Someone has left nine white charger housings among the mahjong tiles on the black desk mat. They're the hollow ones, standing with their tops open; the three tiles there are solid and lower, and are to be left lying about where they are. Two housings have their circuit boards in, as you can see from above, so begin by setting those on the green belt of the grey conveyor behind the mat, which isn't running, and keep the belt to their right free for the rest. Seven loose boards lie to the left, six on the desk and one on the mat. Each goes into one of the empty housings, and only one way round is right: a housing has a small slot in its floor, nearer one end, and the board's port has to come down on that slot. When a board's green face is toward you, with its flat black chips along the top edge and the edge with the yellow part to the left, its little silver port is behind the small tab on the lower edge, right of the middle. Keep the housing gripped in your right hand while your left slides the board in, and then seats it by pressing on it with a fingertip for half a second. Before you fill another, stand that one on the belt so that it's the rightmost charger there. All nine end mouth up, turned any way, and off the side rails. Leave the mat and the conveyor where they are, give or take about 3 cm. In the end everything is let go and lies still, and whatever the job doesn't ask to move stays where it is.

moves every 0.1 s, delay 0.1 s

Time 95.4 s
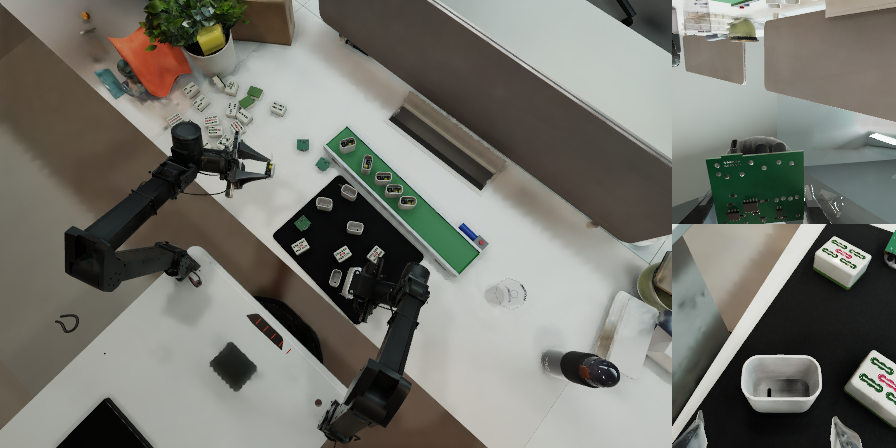C576 R510752271424560525530498595059 L462708338598519492507502600038

R495498495497500504500
R489499502498501504500
R482501510499501505500
R479510509499501505500
R481518504497501505500
R485522500496501504500
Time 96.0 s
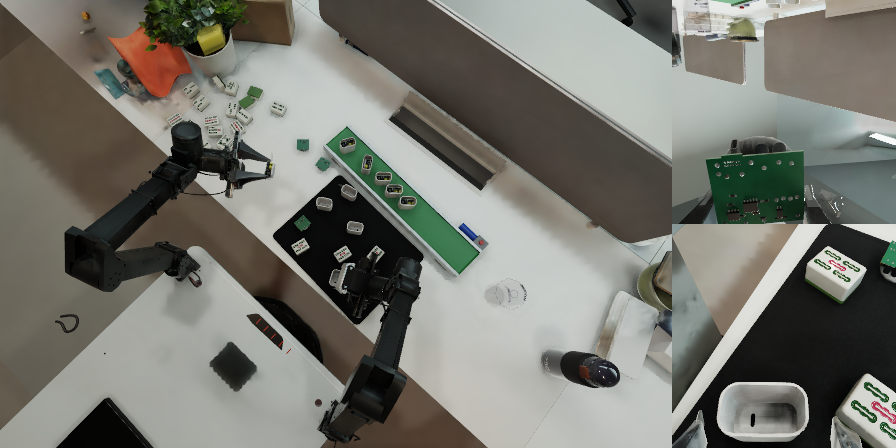C576 R504756275424559526530497595059 L462708338598519492507502600038

R487521499497501504500
R490512497497500504476
R493504494497500503476
R495500494497500503487
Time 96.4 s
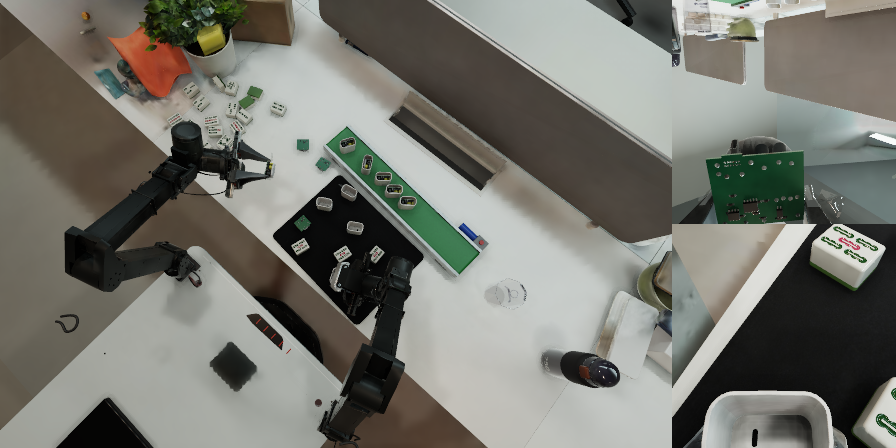C576 R502762276424559526530498595046 L462708338598519492507502600038

R495499493497500503489
R495488493496501504489 L508499495500503500490
R495477493495501504489 L517497490501505500490
R498461508497506505490 L533495478502511499490
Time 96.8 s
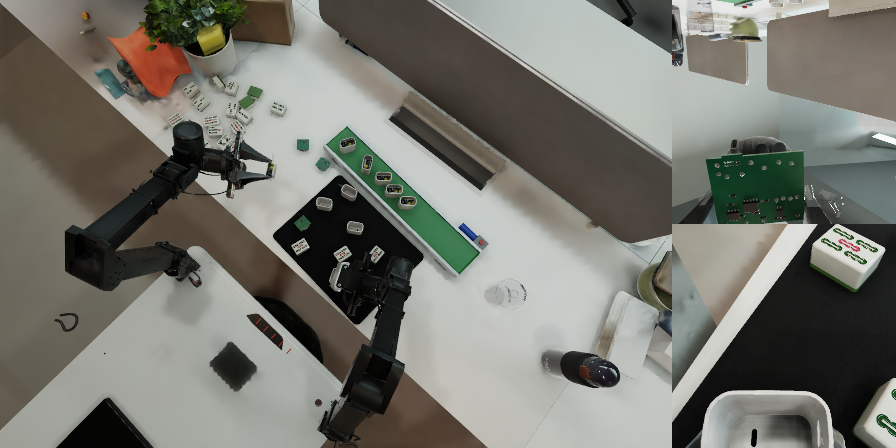C576 R502759276424559526531499595046 L465708336598518488512502599038

R501452522500511506490 L543494471502515499490
R505449534500517506490 L551493464502518499490
R509450540499521505490 L554492462502519499490
R509451541498522505490 L554493458501521499490
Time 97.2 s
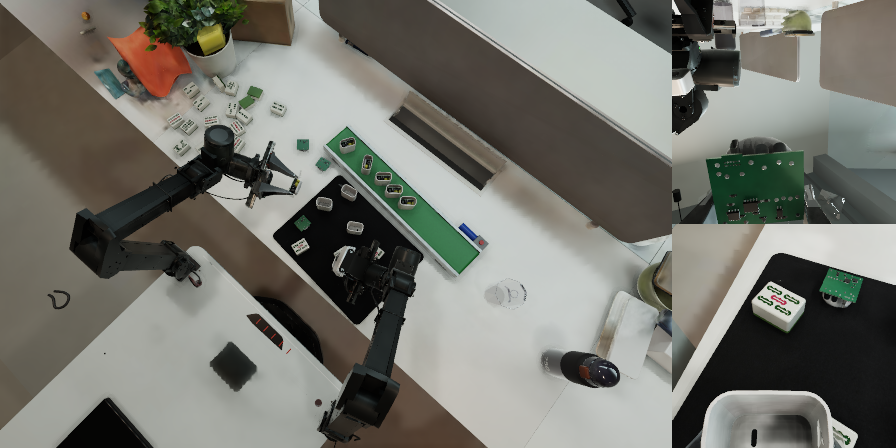C576 R506741289429557541548497588046 L484705322592517464537499593038

R509454539498521506490 L553494456500523499490
R506466529498516505490 L550498461500518499490
R504476519498512504490 L547501466501512499490
R500488506497506504490 L536506476501504499490
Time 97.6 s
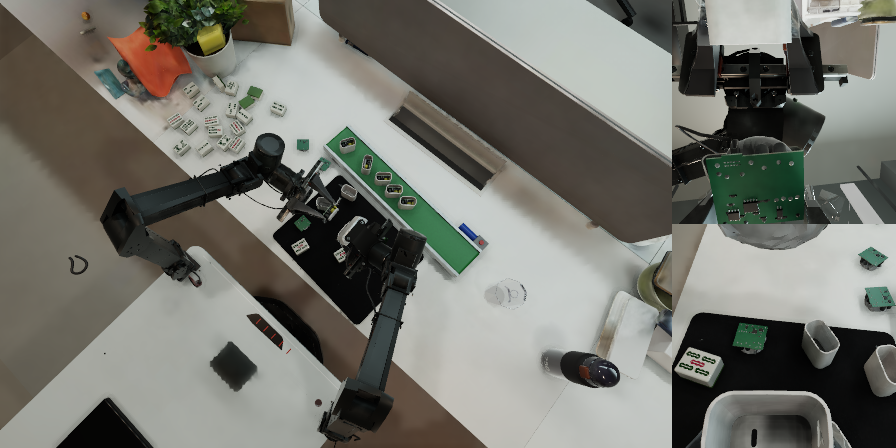C576 R509728302438554556566498575046 L504704306580516442559497580038

R497495499498501504490 L526509483
R496498496498499503490 L512506492500499500490
R496498495498499502490 L503503497
R496499495498499502490
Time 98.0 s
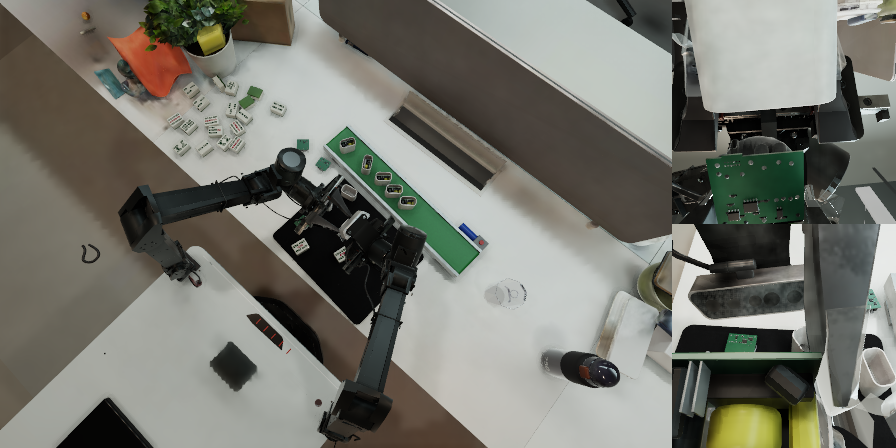C576 R509726303438554557568499574046 L510706301579516441561496579038

R496500495498499502490
R496500496
R497500496
R497499497
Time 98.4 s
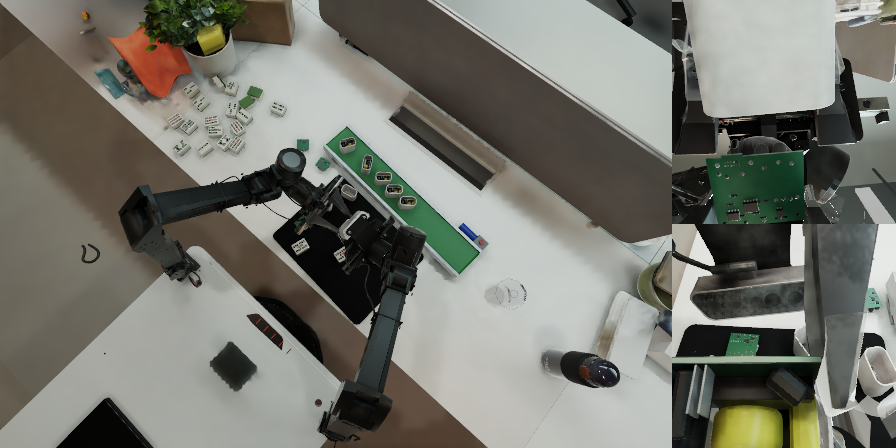C576 R509726303438554557568500574046 L510707301579516441561497580038

R497499497
R497499497
R497499497
R497499497
R497499497
R497499497
R497499498
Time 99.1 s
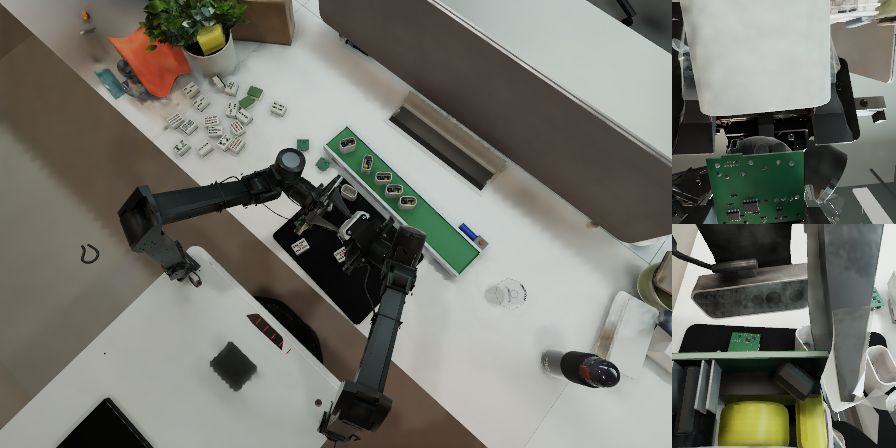C576 R509726302438555556567501574046 L510707301579516441560497580038

R498499498
hold
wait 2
L501505502
R500500500 L502509503499501501490
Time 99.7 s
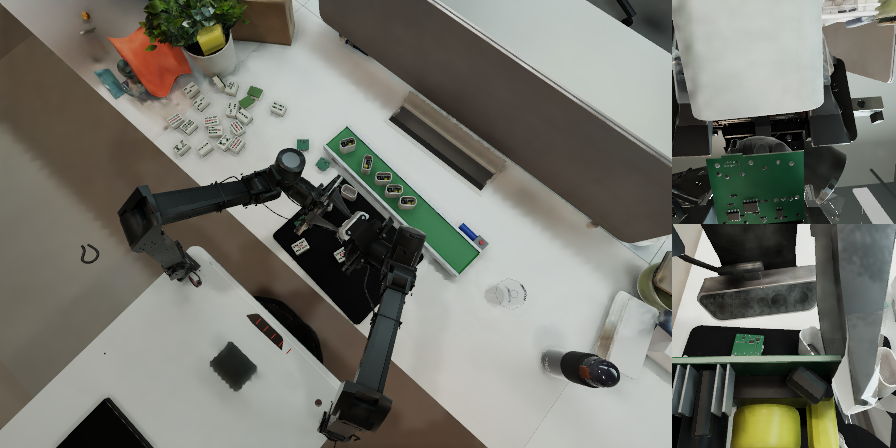C576 R508726302437554556567501574046 L510707301579516441560496580038

L502512502
L501514501
L499513501
L498513501
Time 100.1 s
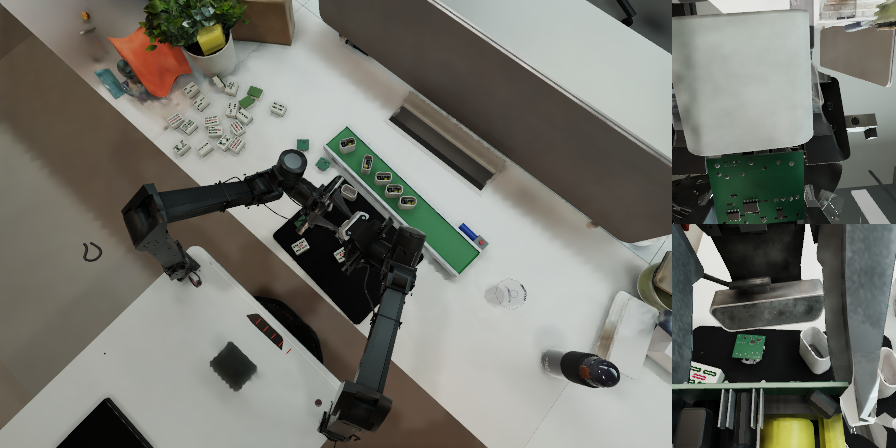C576 R508726302437554556567502574046 L510711301579516441560497580038

L498514501
L498515501
L499510500
L499505500
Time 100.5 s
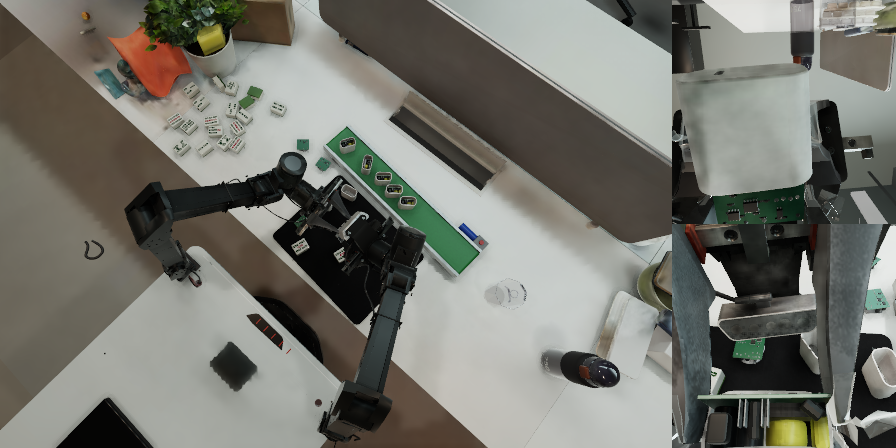C576 R508726302437554556567502574046 L510715302579516441560498580038

hold
L500502499
L500502499
L500502499
L500502500
L500502499
hold
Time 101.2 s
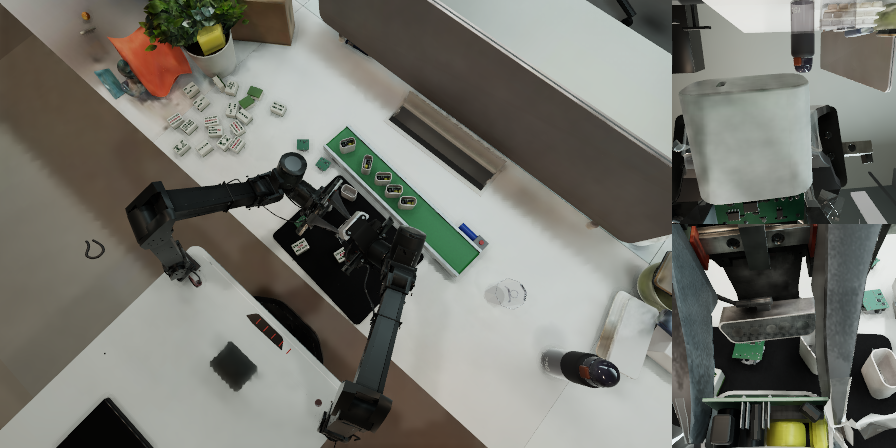C576 R508726302437554556567502574046 L510715302579516441560498580038

hold
hold
L500501500500501500514
L500501500500500500514
L500500500500500500509
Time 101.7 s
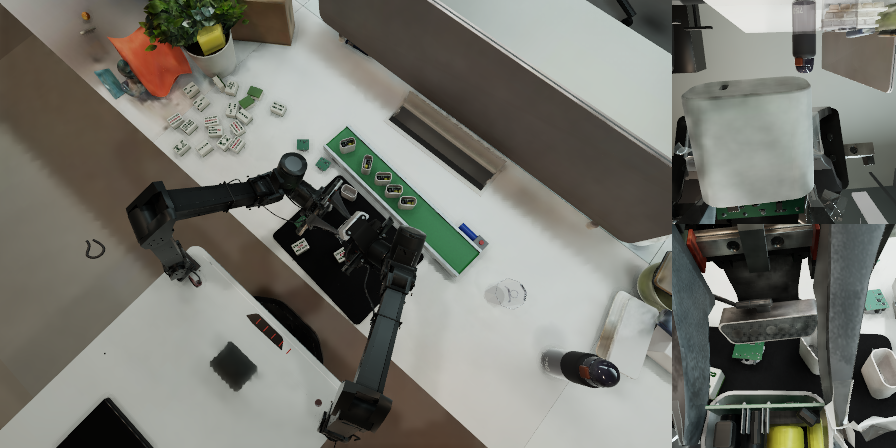C576 R508726302437554556567502574046 L510716302579516440561498579049

hold
R501501499499500498490 L500498501502499502500
R502503499498499496490 L501496502503498504500
R503503499497499495490 L500495502505497507460
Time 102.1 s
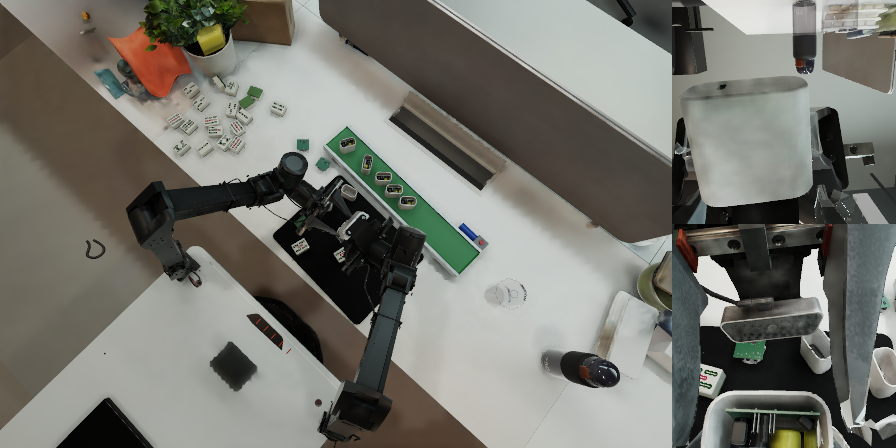C576 R508726302437555555567502575046 L510715302579519441560498580050

R502504498497499495490 L499495502505497508460
R502503498496498494490 L498498500506498509465
R502503498496497493490 L498500500507498510484
R502504497495497492490 L497501500508498512500
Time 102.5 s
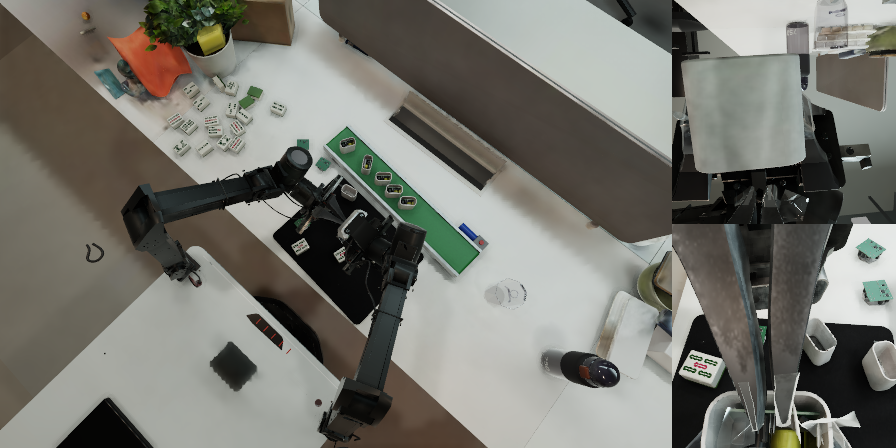C576 R509726302439560551564501576046 L510713303578530445559497581000

R502504497494496492490 L496502501508497514500
R502503497494496491490 L496506500508497516500
R502504496493496491490 L495509500509497517500
R503504495493496490490 L495512500509497518500
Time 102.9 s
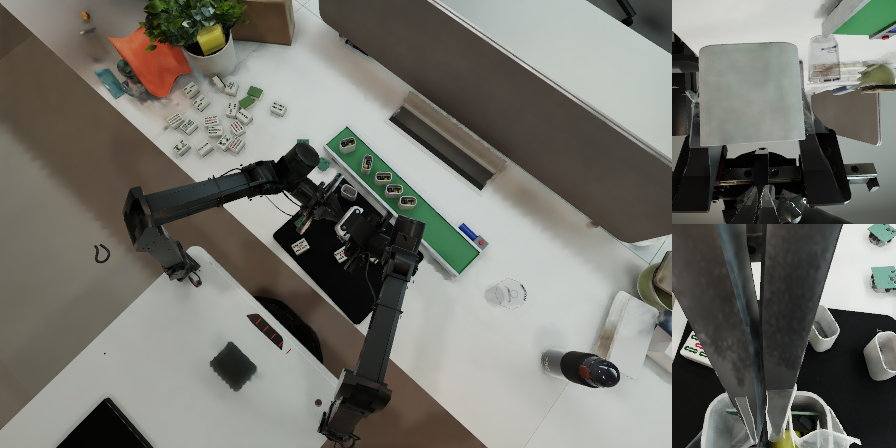C576 R509726302442569544560500580046 L510712303573548451557497582000

R503504495493495490490 L495513500508497518500
R503504495493495491490 L496512500507497518500
R502504495493496491490 L496512500507497517500
R501503496496498495490 L496508499504498511500
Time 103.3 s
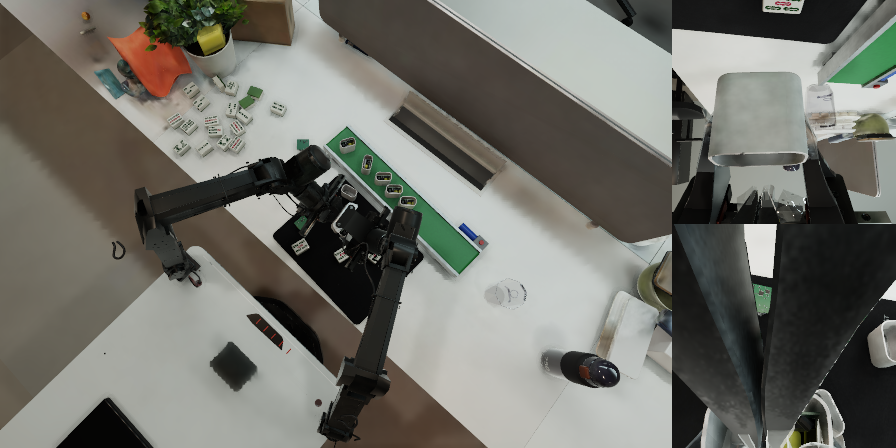C576 R510726301447577536555499583046 L510714303563566460554500584000

R500501498 L497504498500499505500
L498502500
L499502500
R501502499 L499502500
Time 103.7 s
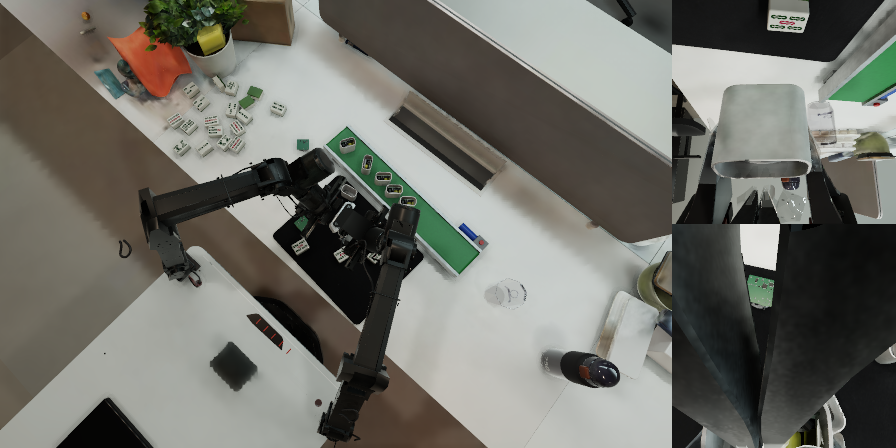C576 R510725301448578535555499584046 L510715302561569460554501584000

R501502499
R501502499
R501502499
R501502499
R501502499
R501502499
R501502499
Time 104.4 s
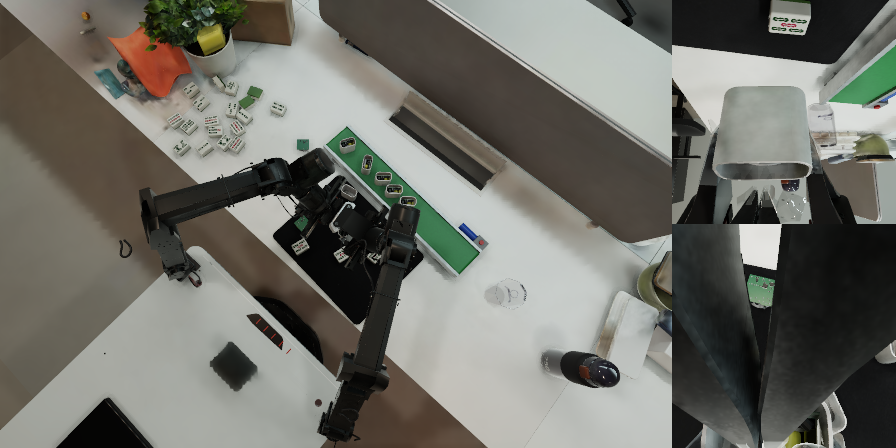C576 R510726301448578535555499584046 L509716302560569460554502584000

R501502499
R501502499
R501502499
L501504500
R500500500 L502507499
L502510499500500501500
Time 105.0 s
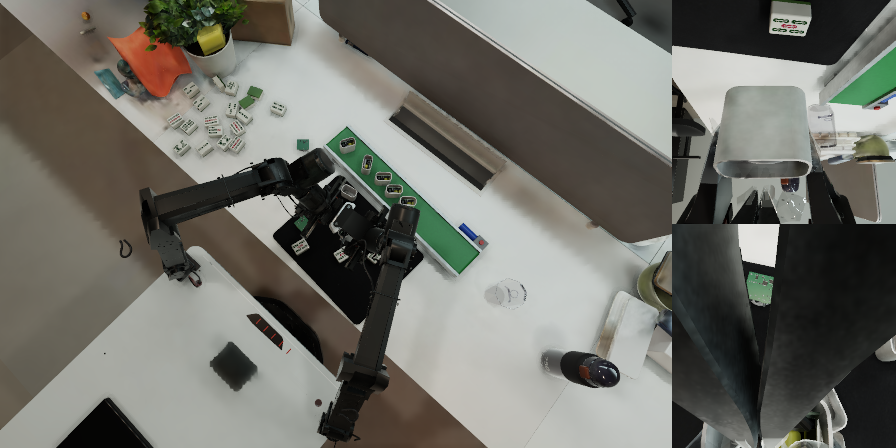C576 R510726301449579534555499584046 L510716302560569460554502584000

L503511499
R498493501503499501490 L501515499500500503500
R496485502505499501490 L499519498500500506500
R496486502505499501490 L498515499500500505500
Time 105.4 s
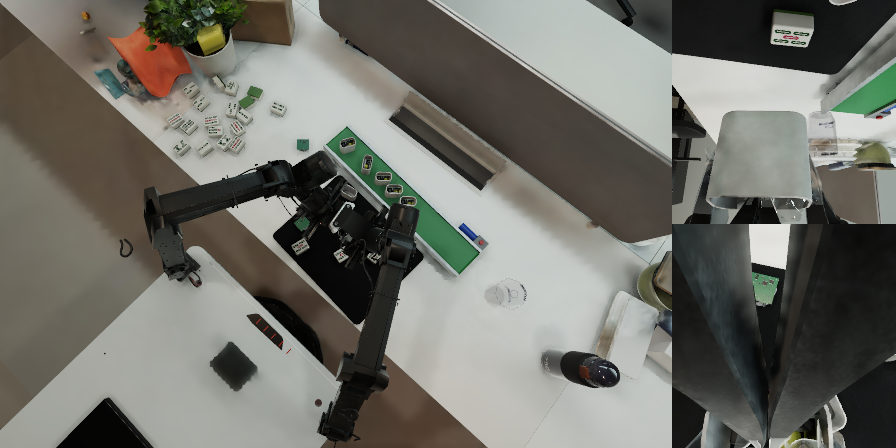C576 R510726301449579534555499584046 L510720302559570459554504584000

R495486503505499502490 L497512499500500504500
R494485503506499503490 L496511499501500504500
R494485503506498503490 L496511500501500504500
R494485504506498503490 L496511500501499504500
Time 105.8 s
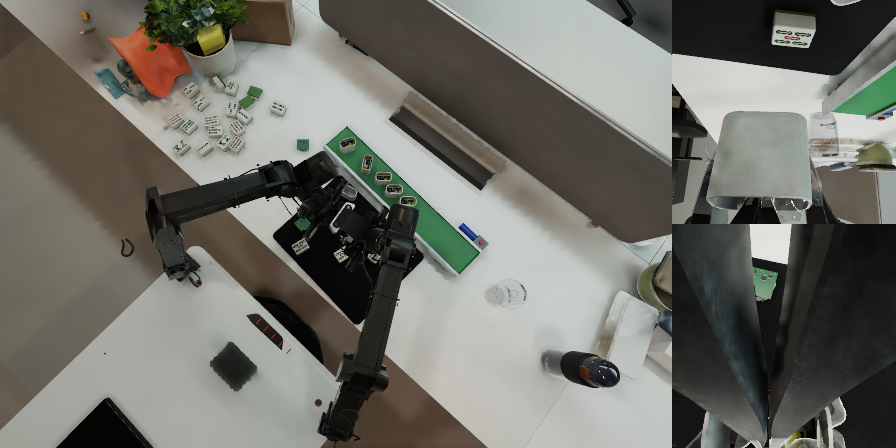C576 R510726300450580534555499584046 L510720302559570459554504584000

R494485504505499503490 L496512500501499504500
R494485504505499503490 L496512500501499504500
R493484504506498504490 L496511500501499505500
R495492503503499504490 L497503501501499502500
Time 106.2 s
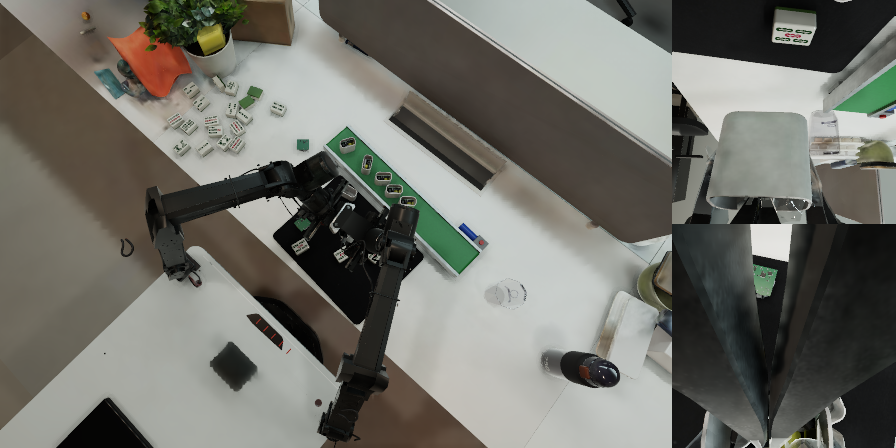C576 R511726300451580534555498584046 L511720301559569458555504584000

R497500502501499504490 L498495502502499500500
R497499502501499504490 L498497502
R497498502501499503490 L498498501
R498498501 L499497501
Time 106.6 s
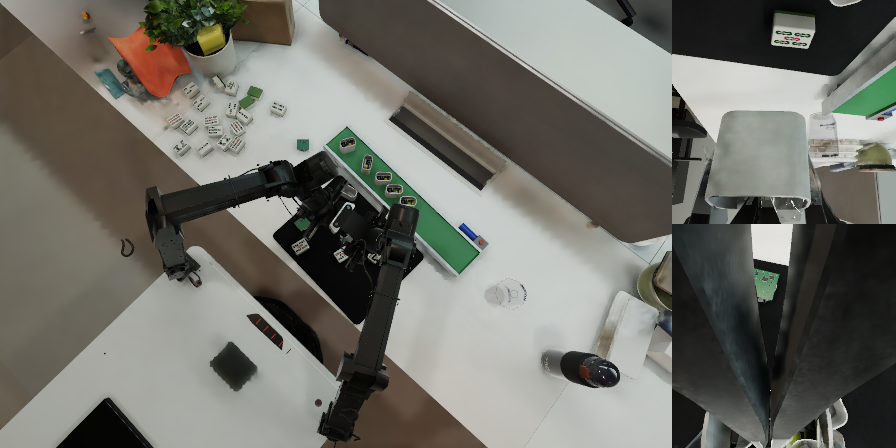C576 R510726301449579534555499584046 L510720302559570459554504584000

R498498500 L499497500
R498498500 L499497500
R498498500 L499497500
R498498500 L499497500
R498498500 L499497500
R498498500 L499498500
hold
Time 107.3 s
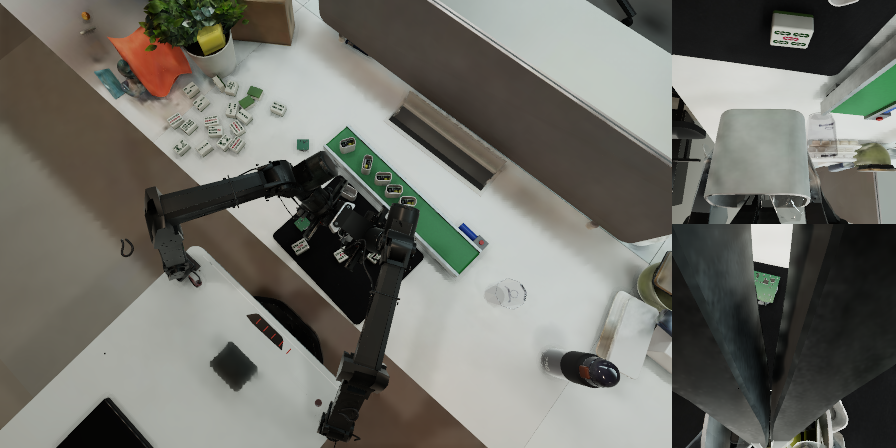C576 R510726301448579534554500584046 L510719302559570460554503584000

hold
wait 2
L495490501500501500500
L490479503499502500500
L481473512503505498514
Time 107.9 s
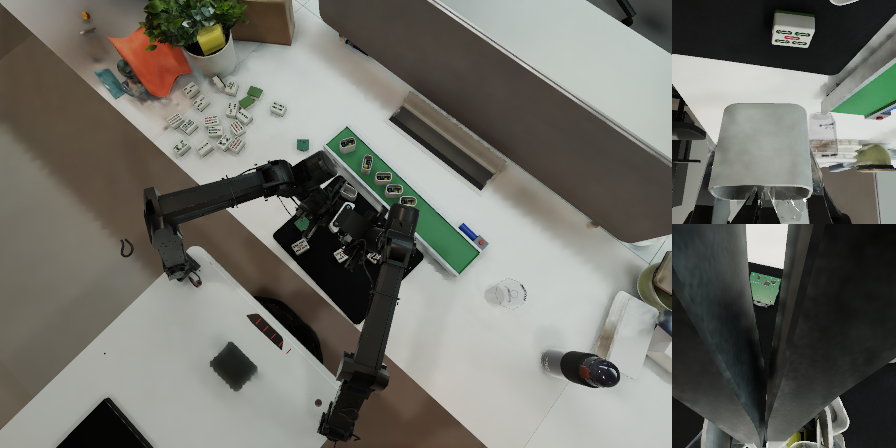C576 R510726301448578534554500584046 L509716302558570460554503584000

L473473520507508496506
L476493528521517494506
L483511531533526492500
R510503505501506499490 L487522531539533491510
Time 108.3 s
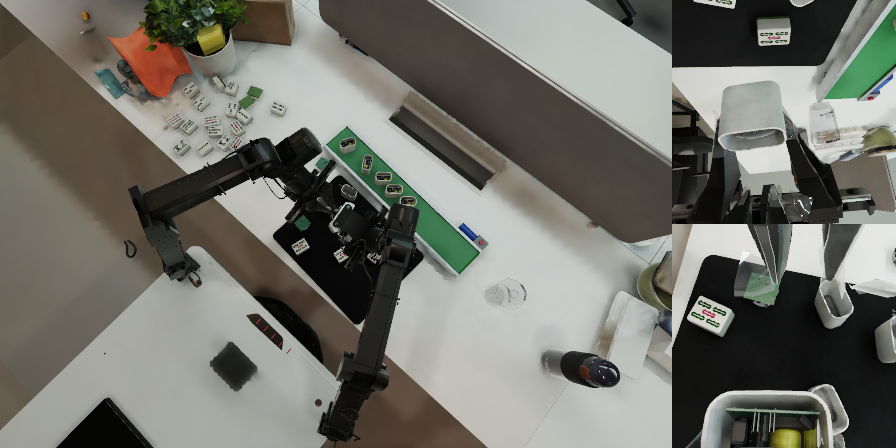C576 R510726301448578534554500584046 L501711312558574466567481571009

R521507509502511498490 L489523532539536491507
R534512514502518497490 L489523532538537493511
R542515517502523497490 L489523532537538495508
R545515518503525498490 L488523531536540496512
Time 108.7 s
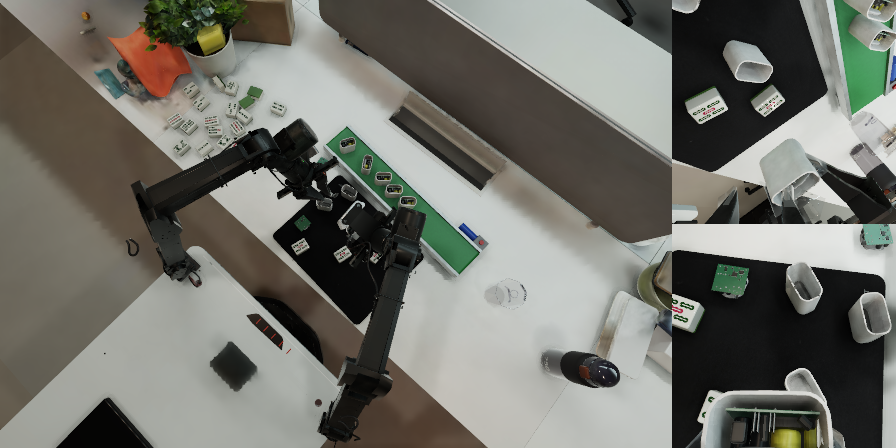C576 R519730304456578544568497573046 L496719324553582478585450519022

R545514519505525499490 L488522532536542498508
R545513519506525499490 L489521533535543499511
R545513519506525500490 L489521533534544501508
R544512519507525501490 L488520533533545502512
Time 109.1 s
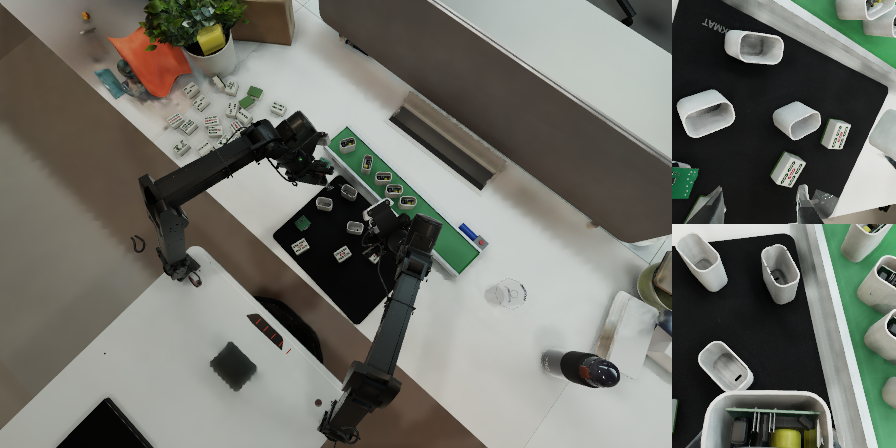C576 R534737310471575559587494550046 L492727336546588488576454454036

R545511519508525502490 L488520533532546504509
R545511519509525502490 L489520533530547505512
R545513519509525503490 L488520533528548507508
R545516518509525504490 L488520533526549509507
